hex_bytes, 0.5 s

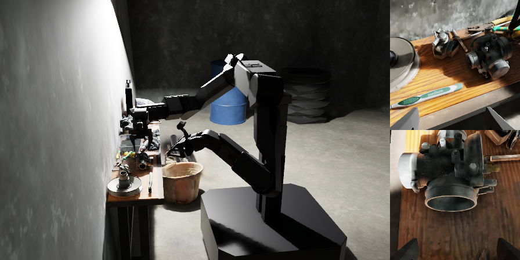R -253 738 1758, 7 79 -61, -100 2 -9, 62. L -98 668 1570, -88 43 22, 25 1 97, 54. Base. Camera 796, 0 34 94, 100 0 0

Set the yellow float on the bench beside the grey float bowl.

78090C6A87F737E77C49E800800800800800800768800800800
